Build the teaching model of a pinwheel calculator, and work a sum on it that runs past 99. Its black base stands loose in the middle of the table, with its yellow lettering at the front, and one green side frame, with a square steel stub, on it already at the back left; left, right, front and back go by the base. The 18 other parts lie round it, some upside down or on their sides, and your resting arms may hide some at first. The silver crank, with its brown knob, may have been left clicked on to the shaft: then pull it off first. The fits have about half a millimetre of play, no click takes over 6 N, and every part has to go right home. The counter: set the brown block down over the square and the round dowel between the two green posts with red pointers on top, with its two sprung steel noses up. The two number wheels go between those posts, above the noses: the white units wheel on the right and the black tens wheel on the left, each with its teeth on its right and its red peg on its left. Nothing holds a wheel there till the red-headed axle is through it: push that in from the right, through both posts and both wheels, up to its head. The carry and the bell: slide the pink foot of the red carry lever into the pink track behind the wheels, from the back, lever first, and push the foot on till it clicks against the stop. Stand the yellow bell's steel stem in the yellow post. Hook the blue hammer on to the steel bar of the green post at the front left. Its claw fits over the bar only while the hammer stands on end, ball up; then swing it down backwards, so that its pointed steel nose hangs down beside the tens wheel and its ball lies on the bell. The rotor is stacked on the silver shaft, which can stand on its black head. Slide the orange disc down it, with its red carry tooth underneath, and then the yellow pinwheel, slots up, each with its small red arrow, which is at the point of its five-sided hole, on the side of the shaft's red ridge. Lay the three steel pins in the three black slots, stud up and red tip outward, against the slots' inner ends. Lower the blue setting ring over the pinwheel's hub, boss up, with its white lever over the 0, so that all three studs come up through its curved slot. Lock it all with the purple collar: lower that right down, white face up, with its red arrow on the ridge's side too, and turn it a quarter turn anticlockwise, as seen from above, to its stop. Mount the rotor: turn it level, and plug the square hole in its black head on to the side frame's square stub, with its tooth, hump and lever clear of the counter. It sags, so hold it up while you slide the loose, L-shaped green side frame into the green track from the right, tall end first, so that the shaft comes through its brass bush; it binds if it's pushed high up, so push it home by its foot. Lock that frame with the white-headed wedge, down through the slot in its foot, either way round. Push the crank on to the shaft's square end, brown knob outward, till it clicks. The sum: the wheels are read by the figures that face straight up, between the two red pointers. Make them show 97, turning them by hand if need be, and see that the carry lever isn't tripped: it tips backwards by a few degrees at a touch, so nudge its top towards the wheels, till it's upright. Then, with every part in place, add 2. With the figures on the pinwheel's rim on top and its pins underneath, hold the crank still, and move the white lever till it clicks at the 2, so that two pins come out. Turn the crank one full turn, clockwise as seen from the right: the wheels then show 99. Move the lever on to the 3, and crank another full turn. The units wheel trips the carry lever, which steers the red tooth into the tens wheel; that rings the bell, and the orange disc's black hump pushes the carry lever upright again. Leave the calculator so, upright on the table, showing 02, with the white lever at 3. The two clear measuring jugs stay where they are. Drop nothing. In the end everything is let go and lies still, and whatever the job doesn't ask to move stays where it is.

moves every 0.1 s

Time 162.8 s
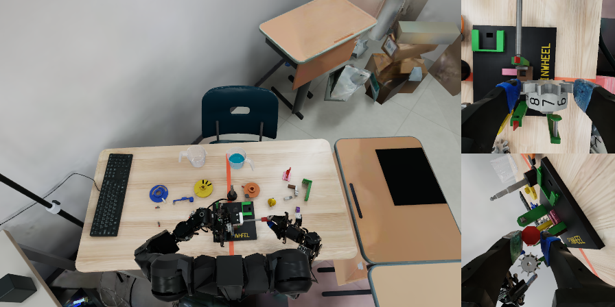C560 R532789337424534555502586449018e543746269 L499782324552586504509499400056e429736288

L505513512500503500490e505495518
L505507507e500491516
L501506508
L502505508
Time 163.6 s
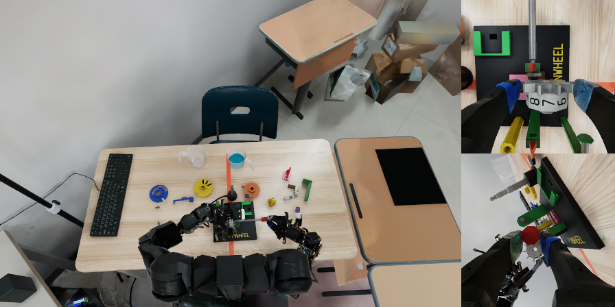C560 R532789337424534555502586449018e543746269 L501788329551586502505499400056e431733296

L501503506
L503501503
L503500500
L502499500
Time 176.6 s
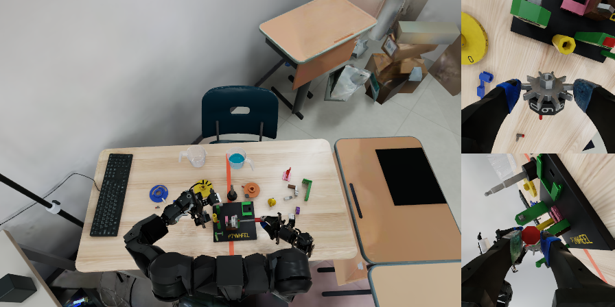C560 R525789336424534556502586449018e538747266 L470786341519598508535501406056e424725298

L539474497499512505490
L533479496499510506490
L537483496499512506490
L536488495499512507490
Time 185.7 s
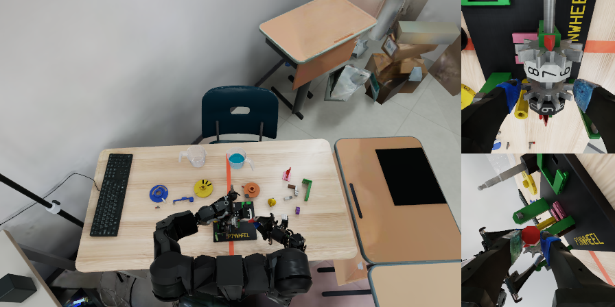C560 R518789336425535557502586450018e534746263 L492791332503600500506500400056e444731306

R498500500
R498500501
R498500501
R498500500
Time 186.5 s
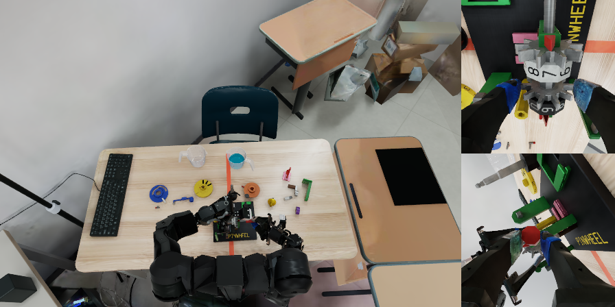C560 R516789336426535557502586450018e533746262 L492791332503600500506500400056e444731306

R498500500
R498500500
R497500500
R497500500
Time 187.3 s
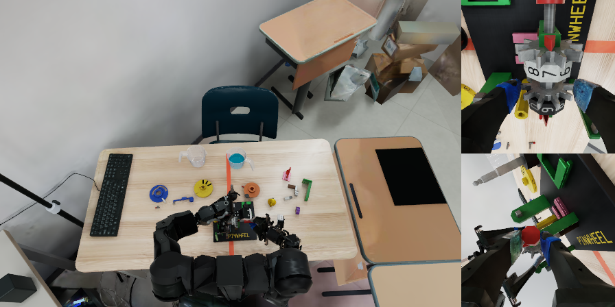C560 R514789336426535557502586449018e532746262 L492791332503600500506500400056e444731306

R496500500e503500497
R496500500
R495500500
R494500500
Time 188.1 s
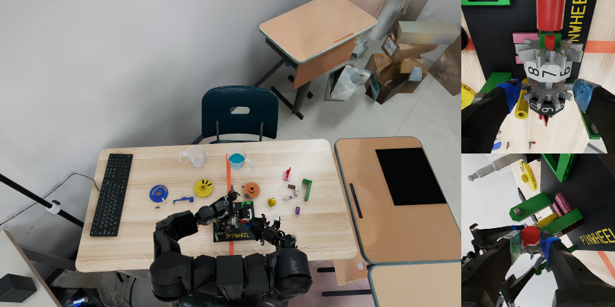C560 R510789336426535557502586449018e531746260 L492791332503600501506500400056e444731306

R498500500
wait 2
R501500500
R502500500500501500490
R503500499
R503500500
R503499501
R502499500
R500500500
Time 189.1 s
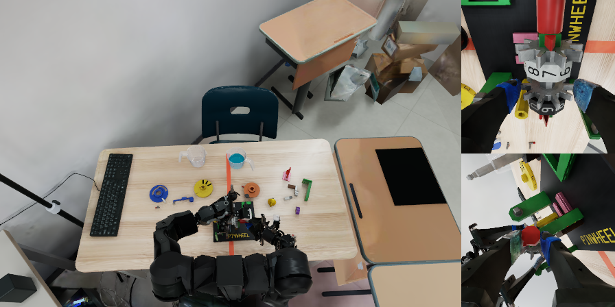C560 R510789336426535557502586449018e530746260 L492791332503600501506500400056e444731306

R499500501
hold
hold
hold
hold
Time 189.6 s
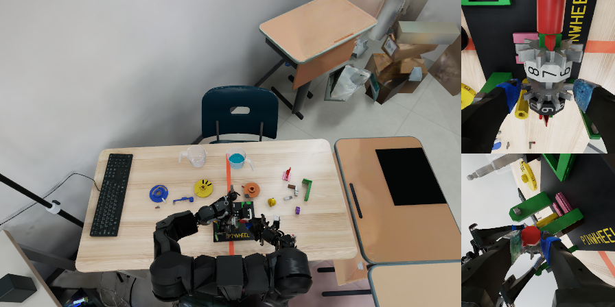C560 R510789336426535558501586449018e530746260 L492791332503600501506500400056e444731306

R500499500501501500514 L500500500500500500514
R500499500501501500512 L500500500500500500514
R500499500500500500508 L499500500500500500510
hold
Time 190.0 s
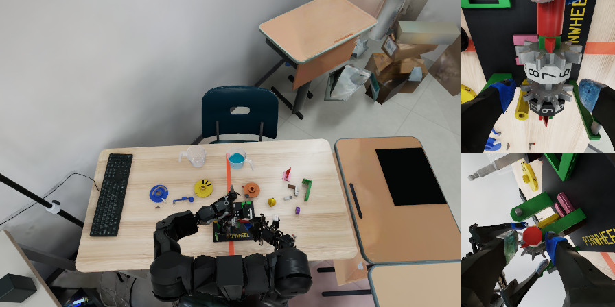C560 R509789336427535559501587450029e530745260 L492791332503600501506500400068e444731306

L498500500
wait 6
R509497493 L499488500
R517493485 L498476500
R523494486501499494500 L495465502502496497500
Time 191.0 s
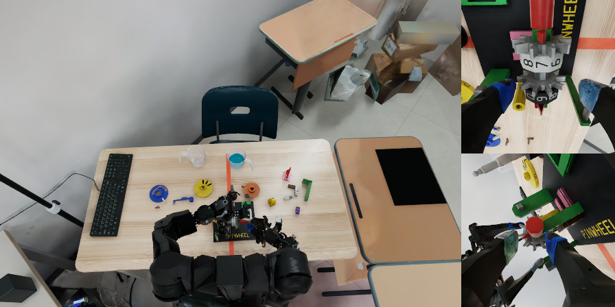C560 R511787333426534558501587450029e530745258 L492788331503600499506499400068e443731306

R523494493502499490500 L490460504505491494500
R522492503503499485493 L482460505507488492524
R522493508503499481493 L479461504508487490524
R525491517505499477500e519499499 L474466504508485490513e459477486
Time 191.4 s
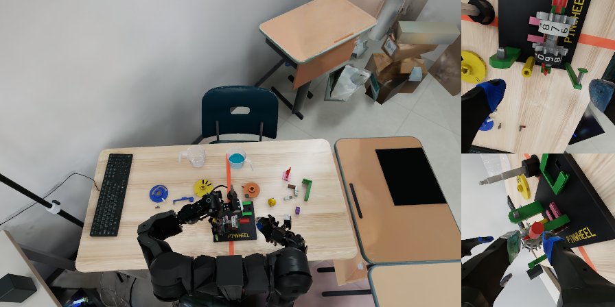C560 R522784334436549559522586453023e535744256 L485771332515599509525505403090e429725302

R528490522506498475500e525500503 L472470503508485490500e458473483
R530489529506497472500 L468474504509486491500
R532488536506498470500 L468477503508486491500
R532484545508498471500 L466481503508485490500
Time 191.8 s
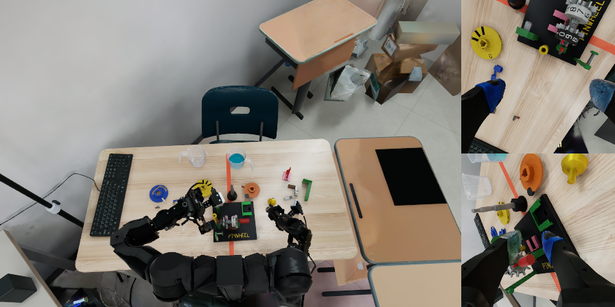C560 R535781346458567561556572459023e544745261 L472761334525594524546510412091e414716292

R531486545507497471500 L466485502508485490500
R530490546507497471500e522498536 L464490501507485491500
R529493546506498472500 L465493501506485491500
R526497542504499474500 L464497500506485491500
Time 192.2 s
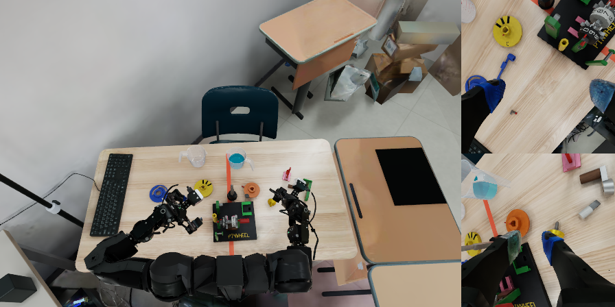C560 R546777362483573566580550467023e551745273 L460757335532587537563510423091e406707278

R523498539504499476500 L464500500507485491500
R519501533504498479500 L465504499506484492500
R517502530503499481500 L466508500505484492500
R516504527502499482500 L469512499504485491500
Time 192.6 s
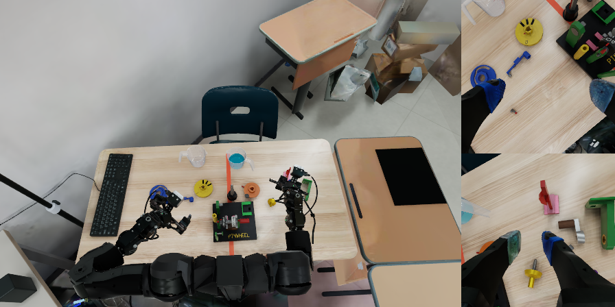C560 R555777378507570571593521470023e553742286 L447757337535575556580507441091e403694267

R515504526503499482500 L470514499505485491500
R513508523502499484500 L473516498505484491500
R510512522501499487500 L476519498504484491500
R505509513500499494500 L486514497502491495500
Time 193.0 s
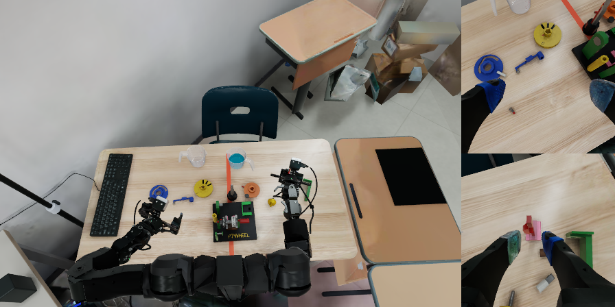C560 R562779387521565573596502471023e552739294 L437762337531566568591499458091e404691266

R499506503 L494508497
hold
hold
hold
R498504504
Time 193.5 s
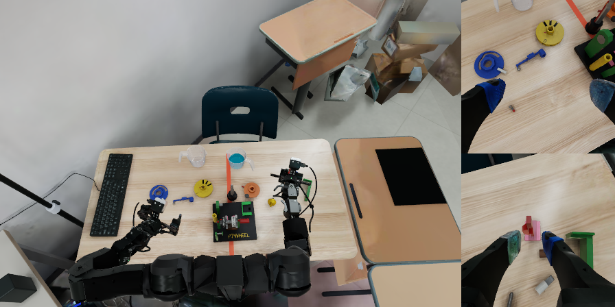C560 R562779387522565573596501471023e551739295 L437763337531566568591499460091e404691266

R498507508501499500500
R499508509
R500509507
R500507506
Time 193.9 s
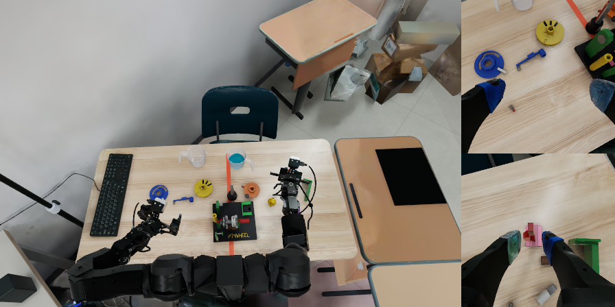C560 R562782391521564574596501471023e550737299 L437763337531566568592499460091e404691266

R500506505
R501505505
R501505505
R500504505
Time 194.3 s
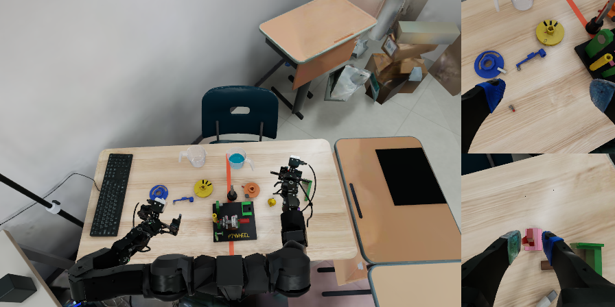C560 R563784393521564574596501471023e549736301 L437763337531566568592499460091e404691266

R499503502
hold
R499500500500499500477
R499500500500499500477
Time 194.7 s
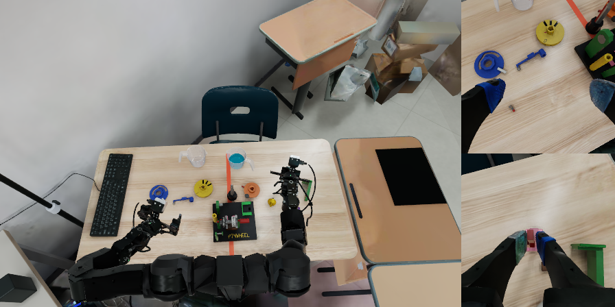C560 R562785393521564574596501472008e549736302 L437763337531566568592499460091e404691266

R499500500500500500491
R500500500500500500495
R500501500500500500495
R500501500500500500495
hold
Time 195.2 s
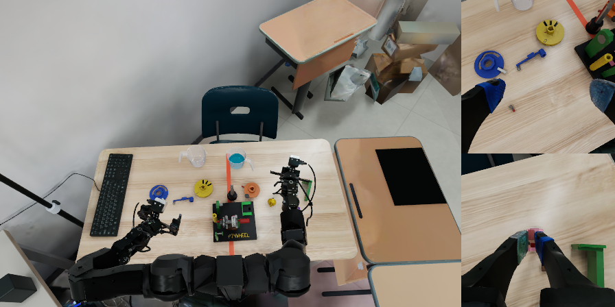C560 R562785393521564574596501472006e549736302 L437763337531566568592499460091e404691266

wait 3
R498488499
R497476498500499500495
R487470494502496500495
R481475487502494499495
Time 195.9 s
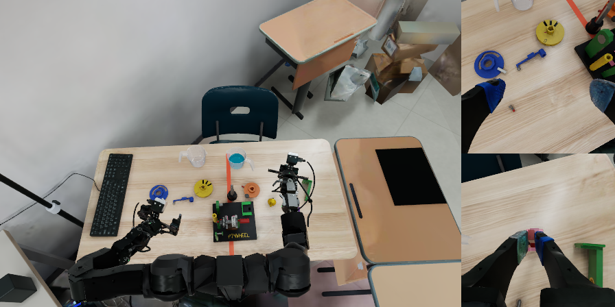C560 R557777392517565574597503476006e550737298 L437763337531566568592499460091e404691266

R474480483502492499495
R472484482502493499495
R474484483502494499495
R472487482501494500495
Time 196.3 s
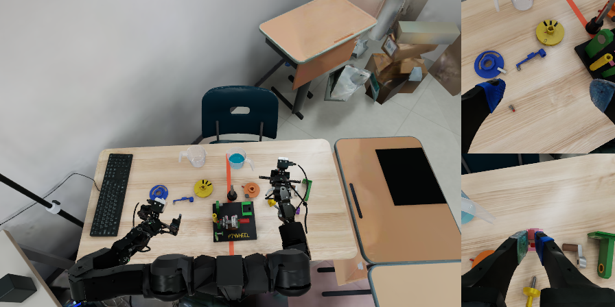C560 R545772384509565575599502486006e551741291 L437763337531566568592499460091e404691266

R471489482501495500495
R471491481502495499495
R469492481502494500495
R468494480501494501495
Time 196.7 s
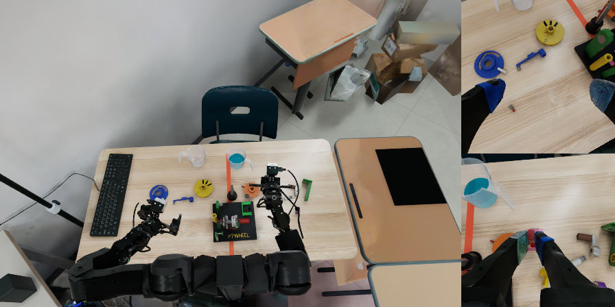C560 R534770376504565576600501494006e550743285 L437763337531566568592499460091e404691266

R469494480501495500495
R469494480501495500495
R469496480501495501495
R470498481501495500495
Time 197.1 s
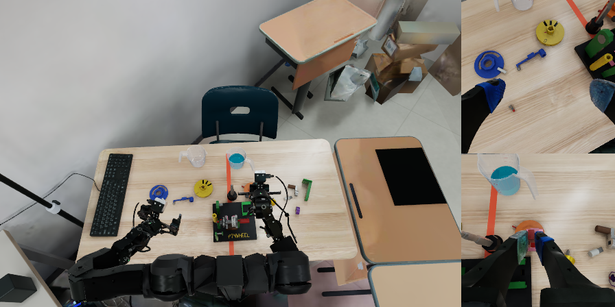C560 R521770368498565576600501501006e547745280 L437763337531566568592499460091e404691266

R469499480500495500495e486505486
R469500480501495501495e485505486
R468501480501495501495
R470502480501494500495
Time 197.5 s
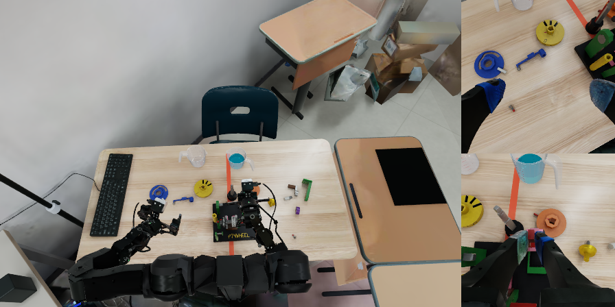C560 R508771360493565576600500509006e543746275 L437763337531566568592499460091e404691266

R471504481501494501495
R475506484501495501495
R479506487500496500495
R484505489500497500495
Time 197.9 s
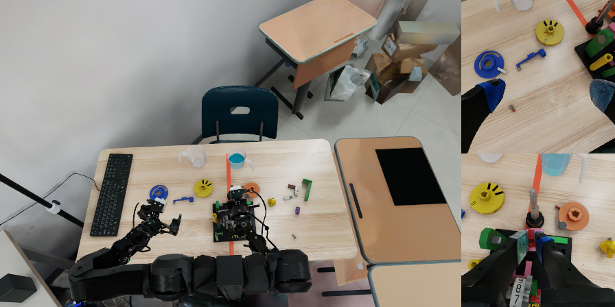C560 R498774353486565575598501517006e540747272 L437763337531566568592499460091e404691266

R490503493
R495506496501499500494
R497508498501499500495
R497509497
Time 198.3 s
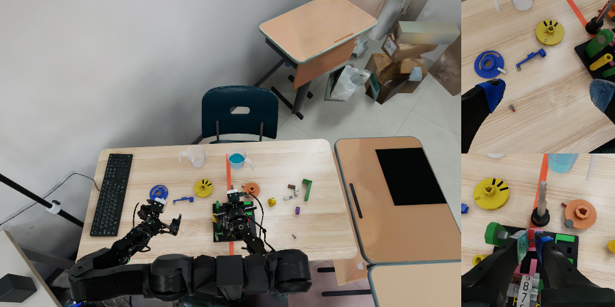C560 R496777352485565575598500519006e539747271 L437763337531566568592499460091e404691266

R497507497500499500495
R496506498
R497506498500498500495
R497506497
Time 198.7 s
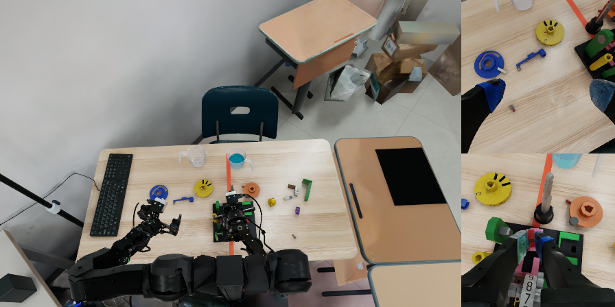C560 R494779351484565574598500521006e539747271 L437763337531566568592499460091e404691266

R498504498
R499503499
hold
hold
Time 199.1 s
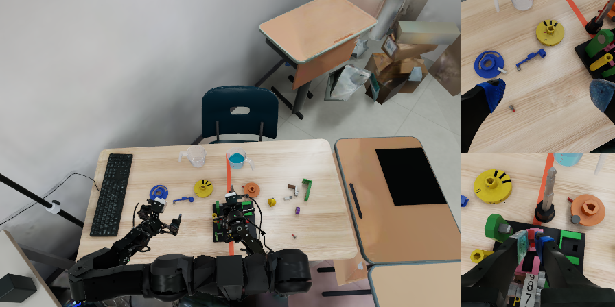C560 R494781351484565574598500521006e539747270 L437763337531566568592499460091e404691266

hold
hold
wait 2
R500500498501500501495
R499501497
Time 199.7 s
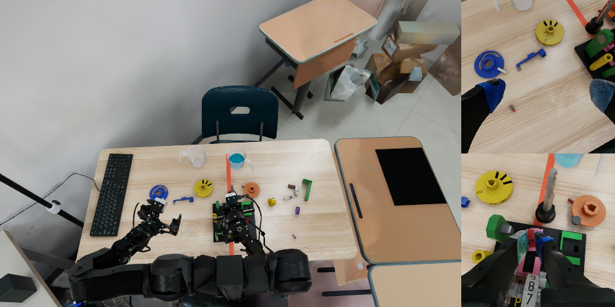C560 R493781350483564575598501521006e539747270 L437763337531566568592499460091e404691266

R500501498
hold
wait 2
R501502501
R501504501
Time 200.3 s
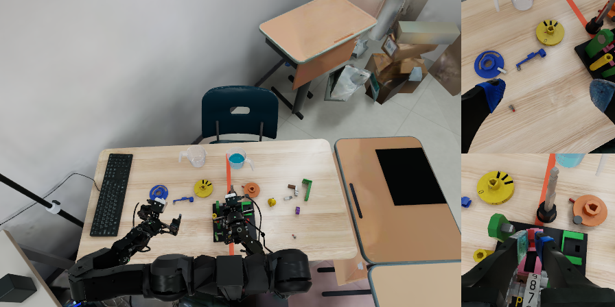C560 R493781350483564575598501522006e539747270 L437763337531566568592499460091e404691266

R501504501
R501503500
R501501496
R501500493
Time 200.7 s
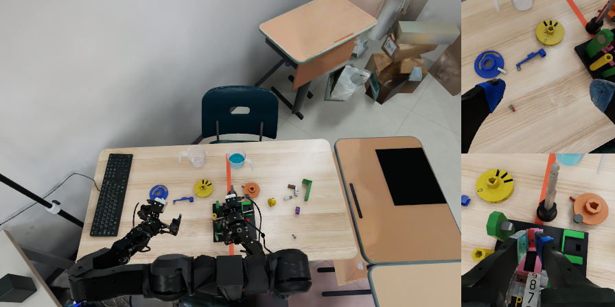C560 R493782350483564575598501522006e539747269 L437763337531566568592499460091e404691266

R501501494
R500500498
R499500499500501501495
R497500499
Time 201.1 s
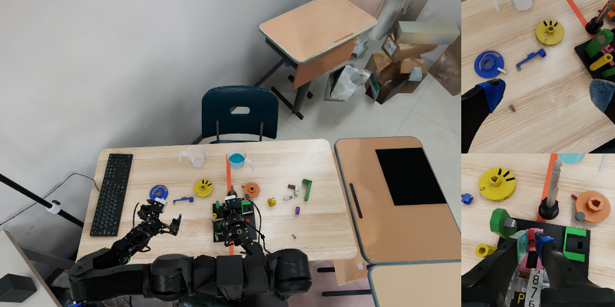C560 R493782348482564575598502521006e539747268 L437763337531566568592499460091e404691266

R496501499
R495501499
R497501498499505500495
R499501497499510501495
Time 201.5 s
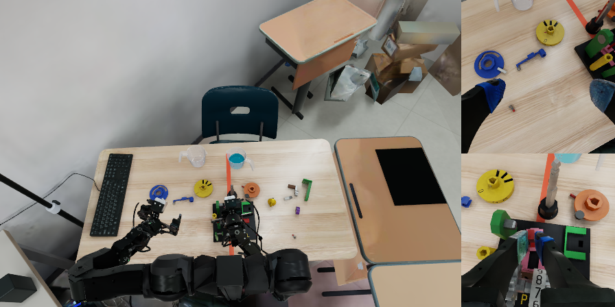C560 R492781348486564576599503516006e537747268 L437763337531566568592499460091e404691266

R500501497499511501495
R502502496499511500494
R501502496499507499494
R500502496
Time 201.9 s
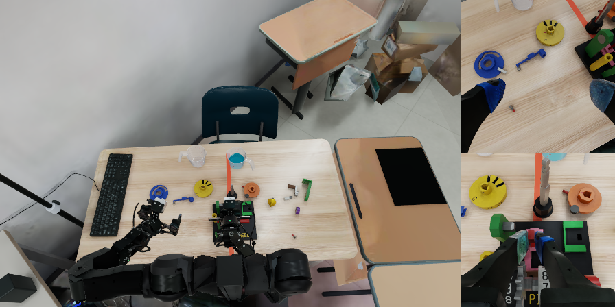C560 R493781348495563577600503504006e532747266 L437763337531566568592499460091e404691266

R501503495
R503503494
R503504494e497499492
R501503495e496499494
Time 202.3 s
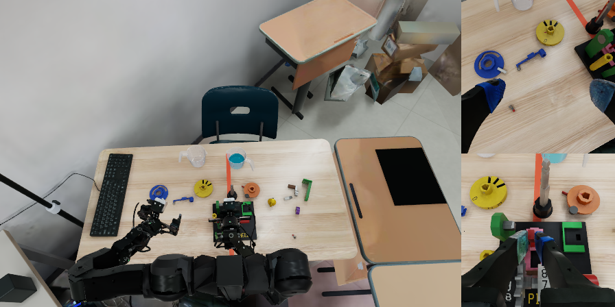C560 R493780347495562578600502505006e532747265 L437763337531566568592499460091e404691266

R501505496
R500505496
R500505496
R500505496
R500504496
R500504496
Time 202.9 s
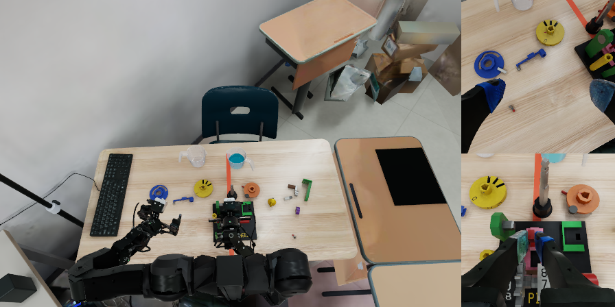C560 R493780347495562578600502504006e532746265 L437763337531566568592499460091e404691266

R500504497
R500503497
R500503498
R500503498
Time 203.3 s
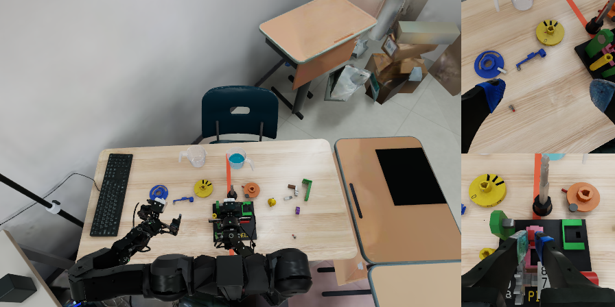C560 R493781347495563578600502504007e532746264 L437763337531566568592499460091e404691266

hold
hold
hold
hold
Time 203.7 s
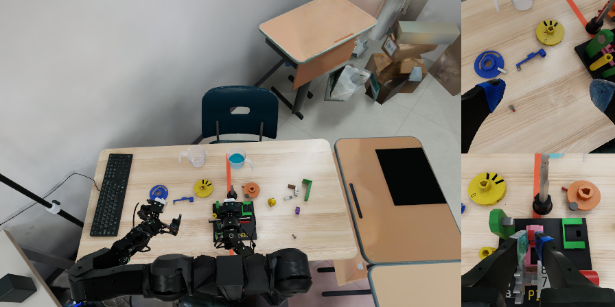C560 R493781346495563577600503504006e532746265 L437763337531566568592499460091e404691266

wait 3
R500499503499497499494
R501498506498493499494
R500496509497492500494
R501495510498492500494
